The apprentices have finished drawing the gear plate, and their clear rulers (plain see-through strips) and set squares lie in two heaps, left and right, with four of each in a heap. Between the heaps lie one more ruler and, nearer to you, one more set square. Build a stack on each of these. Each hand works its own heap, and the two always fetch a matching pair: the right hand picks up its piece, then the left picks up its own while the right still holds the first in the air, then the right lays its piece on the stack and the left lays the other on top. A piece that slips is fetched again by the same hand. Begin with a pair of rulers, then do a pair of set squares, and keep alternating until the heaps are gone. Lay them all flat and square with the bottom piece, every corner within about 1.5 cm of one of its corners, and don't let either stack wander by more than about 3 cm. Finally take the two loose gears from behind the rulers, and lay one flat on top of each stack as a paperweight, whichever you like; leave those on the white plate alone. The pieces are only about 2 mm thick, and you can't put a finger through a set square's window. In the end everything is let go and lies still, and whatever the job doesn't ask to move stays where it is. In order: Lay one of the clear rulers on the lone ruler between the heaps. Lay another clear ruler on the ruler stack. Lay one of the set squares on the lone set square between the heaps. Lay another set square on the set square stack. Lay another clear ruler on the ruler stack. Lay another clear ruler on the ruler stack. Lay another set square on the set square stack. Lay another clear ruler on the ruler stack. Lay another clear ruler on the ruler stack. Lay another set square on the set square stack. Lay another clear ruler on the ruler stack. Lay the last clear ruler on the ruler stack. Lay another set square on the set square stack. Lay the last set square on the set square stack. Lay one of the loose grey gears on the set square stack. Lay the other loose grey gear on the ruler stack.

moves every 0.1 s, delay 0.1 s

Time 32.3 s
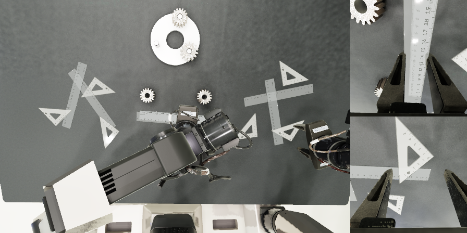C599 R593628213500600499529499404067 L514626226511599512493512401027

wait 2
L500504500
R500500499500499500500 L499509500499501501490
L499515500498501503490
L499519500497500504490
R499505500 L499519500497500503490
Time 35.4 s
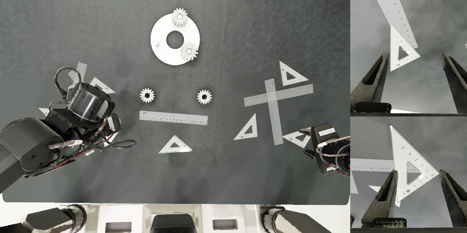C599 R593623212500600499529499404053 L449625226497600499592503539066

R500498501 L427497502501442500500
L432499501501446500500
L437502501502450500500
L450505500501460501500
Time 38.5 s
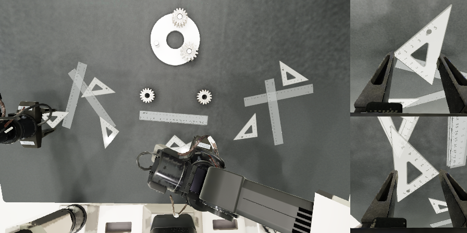C599 R512623207495600503516497599053 L412631226500600498507502600053

R473513494500479499490 L499474503
R483511495500489499490 L499482503
R492507496500494499490 L500491501
R496504497 L500496501
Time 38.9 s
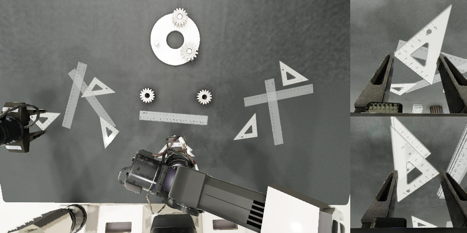C599 R505626206496600503495497600053 L412624227500600500507500600053

R498502498
R499502498
R499502498
R499501499
R499501499
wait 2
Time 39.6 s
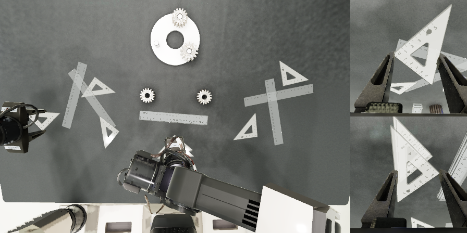C599 R504626205496600503494497600053 L412623227500600500507500600053

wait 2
R500505500
R500510500
R501518500
R501523499
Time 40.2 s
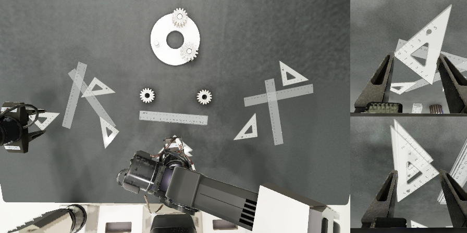C599 R503629205494600503493496600053 L412623227500600500507500600053

R502521500
R502516499
R502509500
R502505500
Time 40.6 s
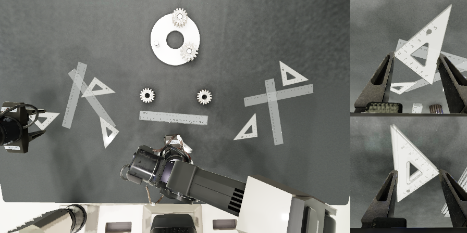C599 R503635205495600503494497600053 L412623227500600500507500600053

R501503500500501500514 L500500500499505500490
R501502500500501500512 L500500500499509500490
R501501501499500500507 L503501500500519501490
R501500501 L505501499500529501490
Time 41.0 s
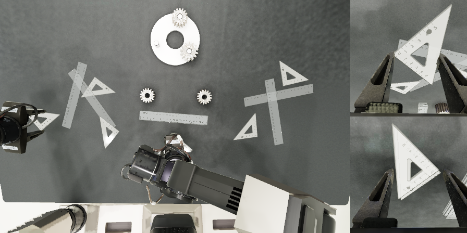C599 R503636205495600503493497600064 L412623227499600500522500597053

R502491501 L518501496500540501490
R501482501 L529501494500548501490
R502475502501502500500 L549500489500555500490
R504471503501504501500 L562500486500557501490
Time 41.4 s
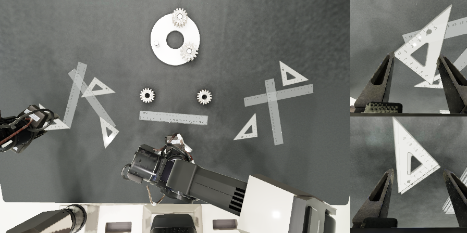C599 R505633205497600502494498600064 L420623225497600500571502570053

R519476507500511501500 L575500482500559500490
R533482512500518501500 L580500481500561499490
R553489516500526500477 L582501480500562498490
R566494520500532500477 L582503479500561499490
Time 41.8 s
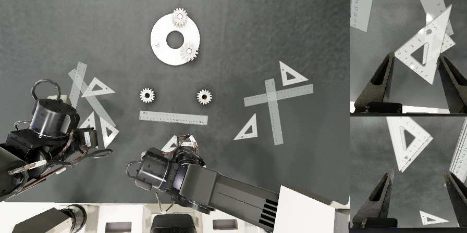C599 R513626207497600502513498599059 L447622220497600504600503494053

R575494522500536500488 L582507479500560500490
R577493522500537501500 L582512478500560500490
R577494522500537501500 L579514478500555500490
R576495522500538500500 L576513478500550501490
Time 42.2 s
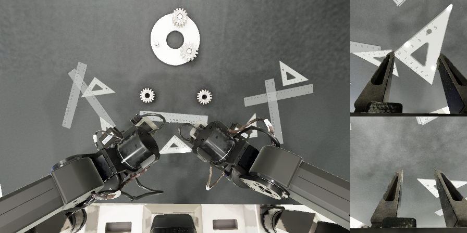C599 R545626215500600501564499577042 L481625212504600506553503415053

R575498521500538500500 L564509482500540501490
R573501520500537500500 L553507484500531501490
R563503517500531499500 L534505489500519501490
R551505514500525499500 L521503493500510500490
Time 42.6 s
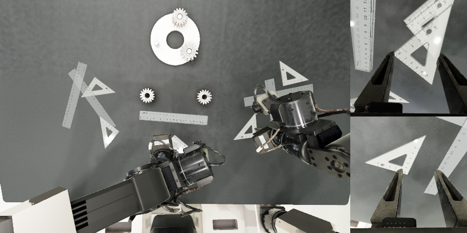C599 R570627222500600499591501541042 L501626207505600504512504401053

R531505508500515500500 L509502497500505500490
R517504504501508500500 L504501499
R505502501500503500500
R502501500
